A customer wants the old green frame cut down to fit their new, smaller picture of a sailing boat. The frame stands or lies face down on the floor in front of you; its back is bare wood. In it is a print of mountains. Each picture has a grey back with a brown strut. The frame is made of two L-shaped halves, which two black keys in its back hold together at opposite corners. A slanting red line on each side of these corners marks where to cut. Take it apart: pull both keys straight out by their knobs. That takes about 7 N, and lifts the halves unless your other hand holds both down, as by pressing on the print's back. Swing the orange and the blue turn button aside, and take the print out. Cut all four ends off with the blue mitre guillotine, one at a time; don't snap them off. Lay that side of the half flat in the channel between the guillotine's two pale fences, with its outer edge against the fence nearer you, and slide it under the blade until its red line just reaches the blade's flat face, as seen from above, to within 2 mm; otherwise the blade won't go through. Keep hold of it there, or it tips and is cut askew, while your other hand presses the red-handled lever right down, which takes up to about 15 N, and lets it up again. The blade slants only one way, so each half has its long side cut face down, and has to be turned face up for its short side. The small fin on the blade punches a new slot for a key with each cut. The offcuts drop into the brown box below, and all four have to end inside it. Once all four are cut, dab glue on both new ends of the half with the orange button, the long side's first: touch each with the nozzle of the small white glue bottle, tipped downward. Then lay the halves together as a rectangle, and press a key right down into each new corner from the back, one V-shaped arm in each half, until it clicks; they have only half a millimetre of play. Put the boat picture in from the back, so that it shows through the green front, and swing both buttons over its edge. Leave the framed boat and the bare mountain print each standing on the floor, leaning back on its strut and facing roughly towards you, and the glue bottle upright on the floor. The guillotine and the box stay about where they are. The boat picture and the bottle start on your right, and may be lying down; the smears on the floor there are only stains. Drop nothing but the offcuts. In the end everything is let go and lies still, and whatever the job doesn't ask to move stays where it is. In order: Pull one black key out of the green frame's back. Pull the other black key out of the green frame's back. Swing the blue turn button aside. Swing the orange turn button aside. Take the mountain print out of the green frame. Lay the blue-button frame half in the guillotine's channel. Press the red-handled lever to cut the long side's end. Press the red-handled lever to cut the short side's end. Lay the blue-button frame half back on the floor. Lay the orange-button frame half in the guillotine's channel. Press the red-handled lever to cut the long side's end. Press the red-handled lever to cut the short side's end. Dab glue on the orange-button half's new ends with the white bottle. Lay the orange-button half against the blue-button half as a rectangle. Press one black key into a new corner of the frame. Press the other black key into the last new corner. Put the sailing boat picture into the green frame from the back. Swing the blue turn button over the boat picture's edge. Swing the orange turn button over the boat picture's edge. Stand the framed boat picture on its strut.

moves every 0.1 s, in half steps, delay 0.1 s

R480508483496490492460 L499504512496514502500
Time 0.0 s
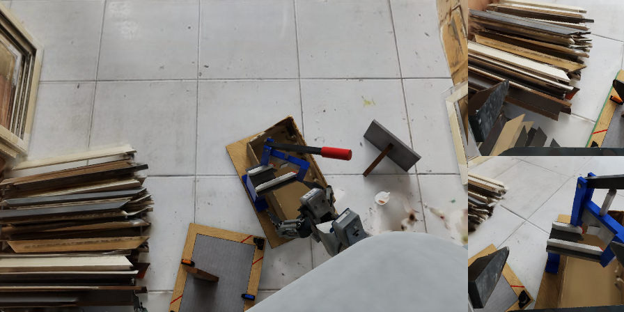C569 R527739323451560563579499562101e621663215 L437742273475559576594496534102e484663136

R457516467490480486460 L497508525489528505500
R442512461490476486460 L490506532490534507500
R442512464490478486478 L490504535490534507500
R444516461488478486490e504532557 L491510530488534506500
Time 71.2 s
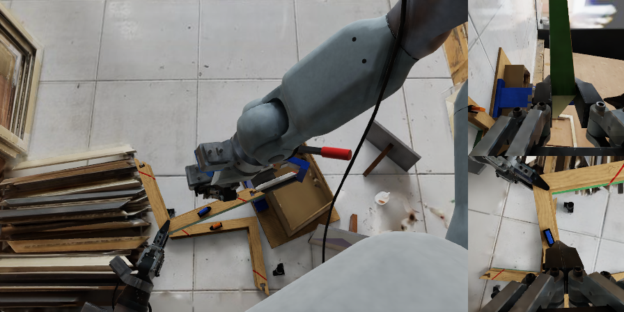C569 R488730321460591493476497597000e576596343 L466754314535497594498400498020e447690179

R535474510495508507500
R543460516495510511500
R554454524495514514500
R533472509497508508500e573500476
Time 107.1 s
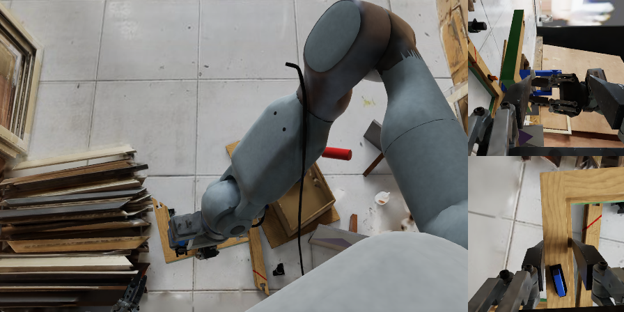C569 R479766298474596495475498597030e545627341 L454748284537497593499400498060e438676160

R495542452499506502490e502566484 L470472456e490468466
R496540450498506499490e505568482 L468472455
R497540449498508499490 L465470456
R494542454499508502490 L480484473
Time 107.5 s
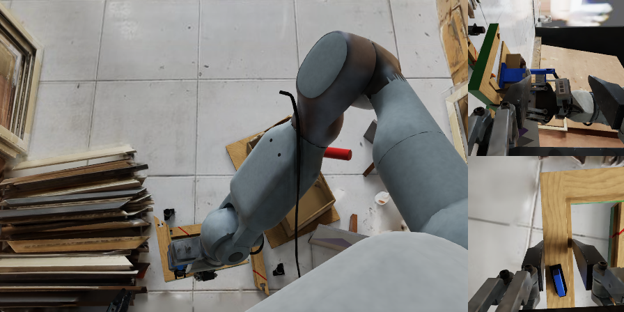C569 R478775287474596496480498598030e543640337 L447741274537497593499400498060e435669153

R494542454497508500490 L493496493
R498528474
R494526484500504500490e510542483
R493532490501506498490e514546480
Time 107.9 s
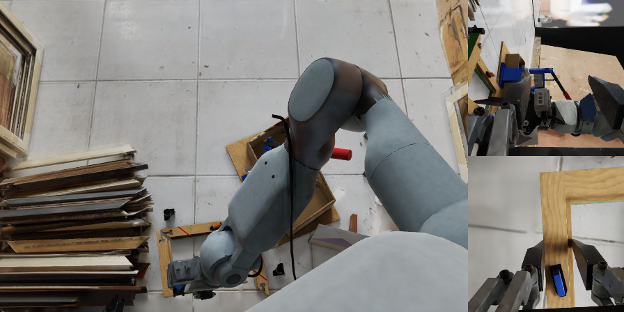C569 R476782280473596497483499599030e542649333 L446741273537497593499400498060e433667152

R498534486498508499490
R496524492
R497520498
R497518500
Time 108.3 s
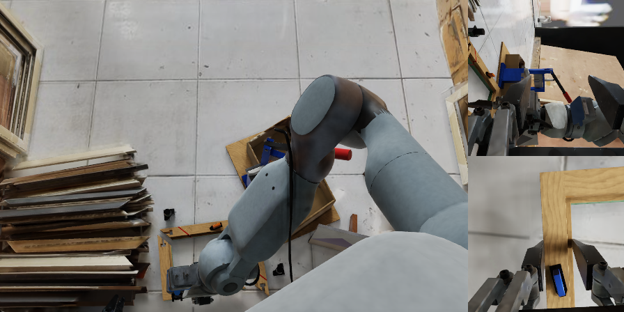C569 R476787278473596497486500599030e544655330 L446741273537497593499400498060e433666152

R500518503e511520491
R503516502e514520490
R504516501
R500516503
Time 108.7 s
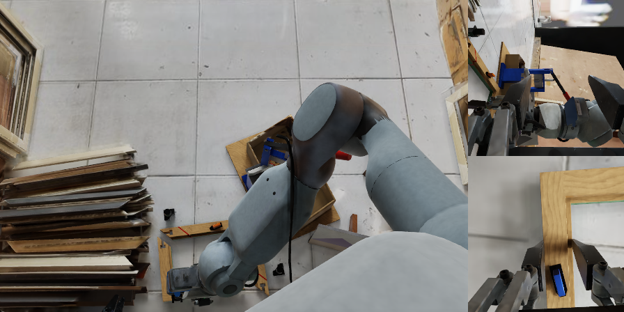C569 R476790278473596497486500599030e545658328 L446741273537497593499400498060e433666152

R500514503
R500506500
R503504500
R502504501
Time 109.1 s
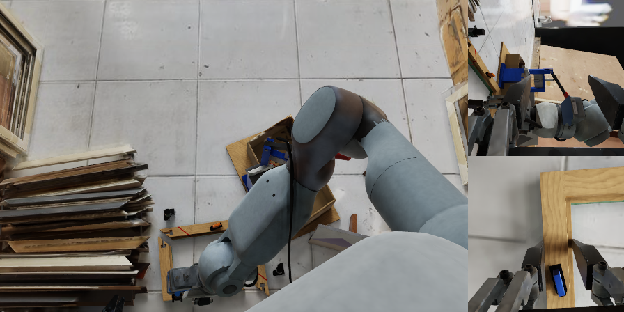C569 R476791278473596497487499599030e544659328 L446741273537497593499400498060e433666152

R502504501
R503504500
R503504500
R502504501
R502504501
R503504500
R503504500
R502504501
R502504501
R503504500
R503504500501500498516
R502504501501500498516
R503504500500500500515
R502504501500502500505
R504504501
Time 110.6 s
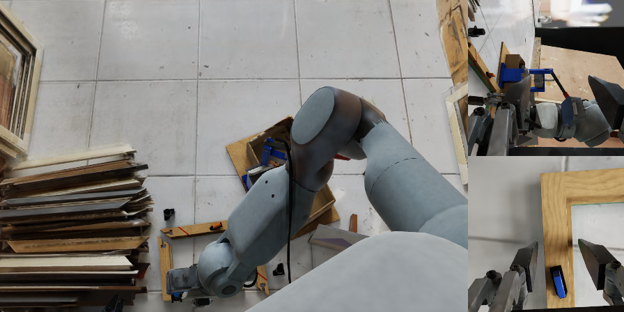C569 R476791278473596497486499599045e544659327 L446741273537497593499400498060e433666152

R504502501
hold
R502474501
R503446502
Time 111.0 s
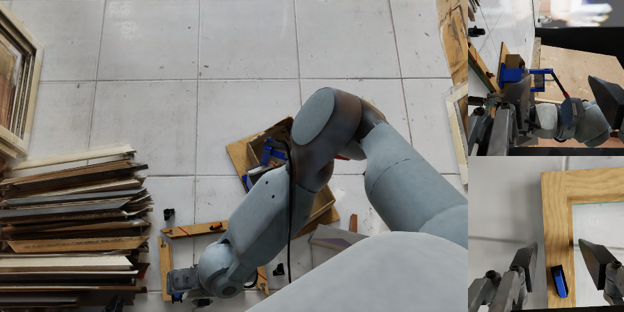C569 R476790277474597497487499599045e544657329 L446741273537497593499400498060e433666152

R506438509500484500507
R515446513500470500507
R528464527503464500505
R534474529504464498500
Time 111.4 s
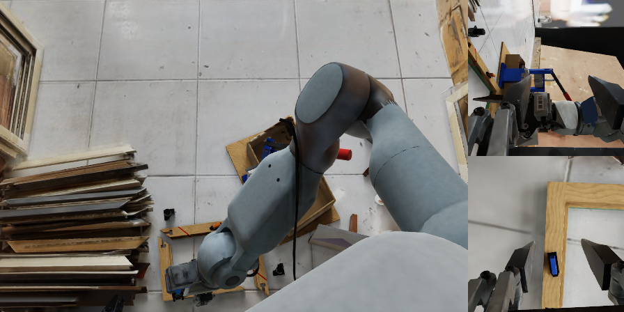C569 R478779279474596493470499595051e545648334 L446741273537497593499400498060e433666152

R538482529502466497500
R537486531502466497500
R537492534504466498500
R536496533503464500500
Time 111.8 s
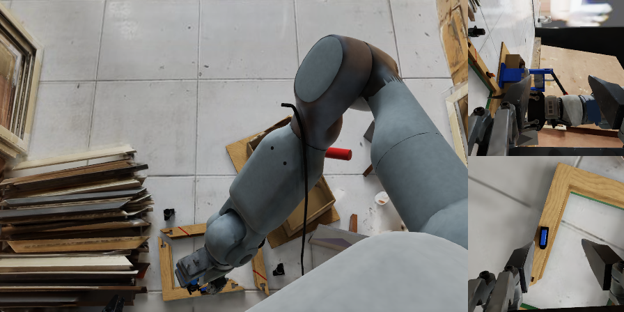C569 R485776285478597488446498584051e542637338 L446741273537497593499400498060e433666152

R535498530501464498500
R537500534502466497500
R533502536504466498500e509478509
R535504534504464498500e516486509
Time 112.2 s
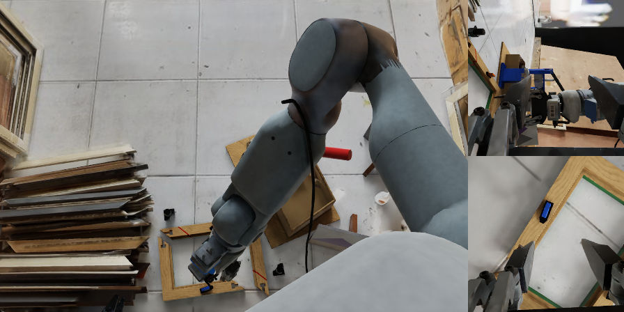C569 R491775290482597483425498566051e540629339 L446741273537497593499400498060e433666152

R535504534501468498500
R533504533503466500500
R537506538504466498500
R537504534502466497500e514492505
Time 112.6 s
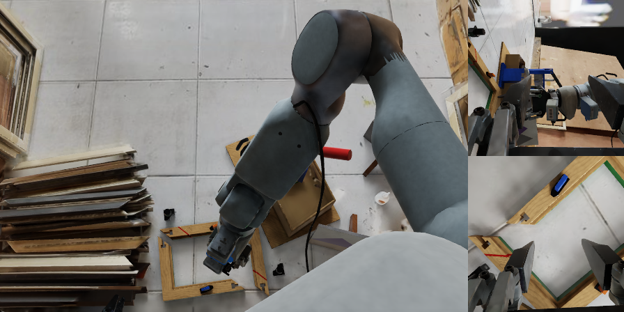C569 R497776295487597480411498546051e541626340 L446741273537497593499400498060e433666152

R537504538504466498500e523496506
R532504535503468500500
R534504531501466498500
R537504538502466497500e509492504
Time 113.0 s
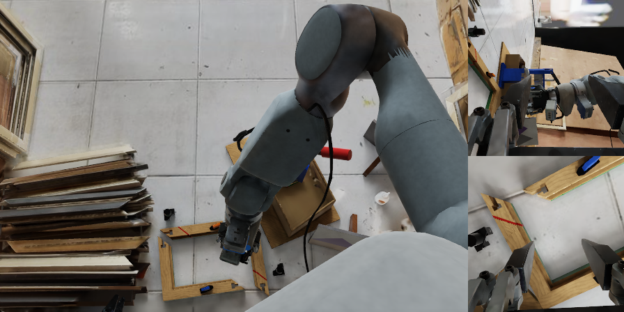C569 R504776301493597479402498521051e542624341 L446741273537497593499400498060e433666152

R525502527504480498500e523502506
R518502520502486501500
R521502512500480500500
R525504520501480498500
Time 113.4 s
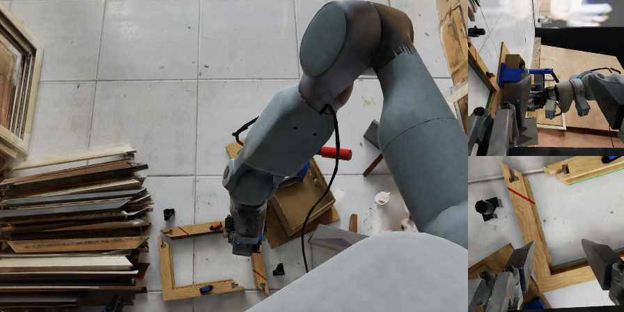C569 R509777305497598479400498505051e544623341 L446741273537497593499400498060e433666152

R514502518501488498500e517504504
R512504514501490498500e524512505
R510508507500490500500
R511510505500488500500
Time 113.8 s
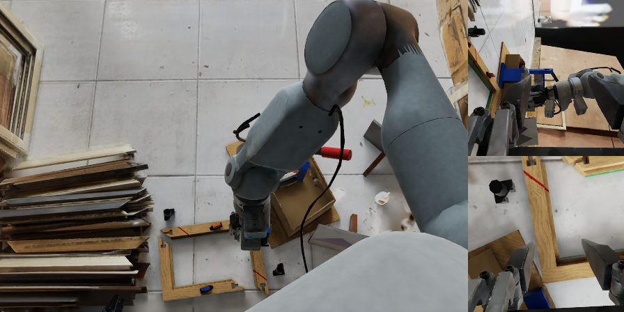C569 R511777307499598479400498495051e545624342 L446741273537497593499400498060e433666152

R514510508501488498500
R517512507501488498500e512514501
R513510506501490498500e519516501
R506506502
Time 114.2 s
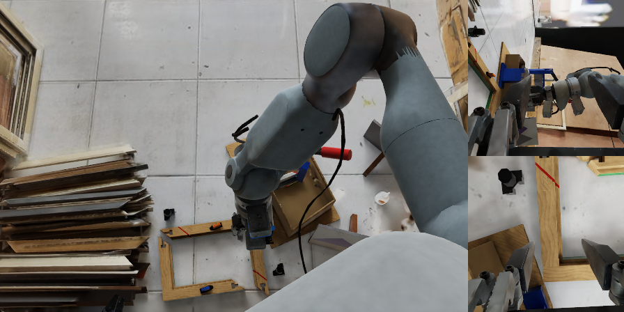C569 R513779309502598480401499486051e545625342 L446741273537497593499400498060e433666152

hold
hold
R503502502
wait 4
R504518498500502500495
R506534495500502500495
